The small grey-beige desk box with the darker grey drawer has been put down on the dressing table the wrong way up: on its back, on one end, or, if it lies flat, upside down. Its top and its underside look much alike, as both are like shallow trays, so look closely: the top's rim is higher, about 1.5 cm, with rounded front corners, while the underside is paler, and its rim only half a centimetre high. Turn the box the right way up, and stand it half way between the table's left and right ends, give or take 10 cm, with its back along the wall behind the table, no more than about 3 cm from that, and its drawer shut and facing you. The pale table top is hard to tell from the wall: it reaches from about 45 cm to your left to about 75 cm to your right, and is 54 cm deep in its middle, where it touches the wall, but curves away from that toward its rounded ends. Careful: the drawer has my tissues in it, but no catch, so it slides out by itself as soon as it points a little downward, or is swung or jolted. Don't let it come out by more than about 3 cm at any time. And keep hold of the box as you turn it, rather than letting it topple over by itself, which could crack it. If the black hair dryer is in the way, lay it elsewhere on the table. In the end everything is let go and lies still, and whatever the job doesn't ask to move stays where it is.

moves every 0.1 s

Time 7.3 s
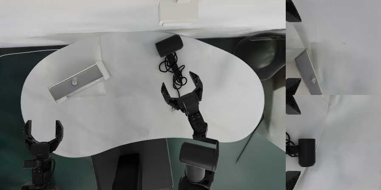C599 R528740236468558575592501539108e547730116 L394736193500525597600504499108e396714046

R500506502497500499500
R501512503495500497500
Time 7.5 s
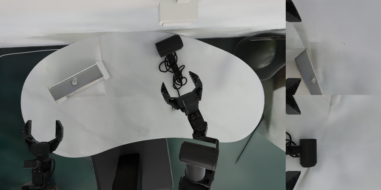C599 R528742236468561573592502539108e548729117 L394736193500525597600504499108e396714046

R502521508491499495490
R502529510487499493490
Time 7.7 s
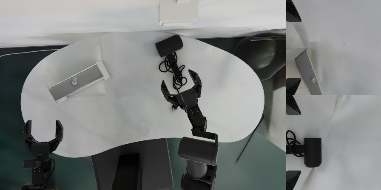C599 R528747237470567568592501539104e550728122 L394736193500525597600504499108e396714046

R502530512486499492484
R501527512488498493488
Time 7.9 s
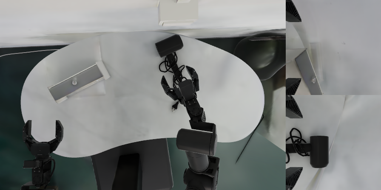C599 R529753239473575560592501540095e552725129 L394736193500525597600504499108e396714046

R502519510492498495493
R502516507493499496490
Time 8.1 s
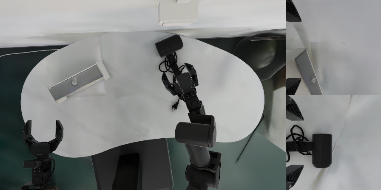C599 R529757241475579555591500541090e554723134 L394736193500525597600504499108e396714046

R501516505493500497492
R500513505493499497494
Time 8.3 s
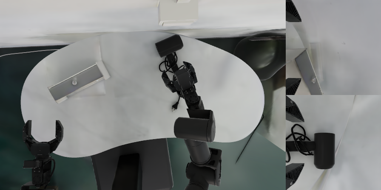C599 R529761242476582551591501541085e554722137 L394736193500525597600504499108e396714046

R501511504494500497500
R503508505496501497500
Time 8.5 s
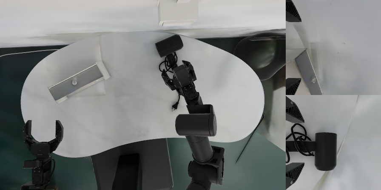C599 R529763242477584549591501542084e556719140 L394736193500525597600504499108e396714046

R503505503497501497500e516484513
R504503503497500497500e512486512
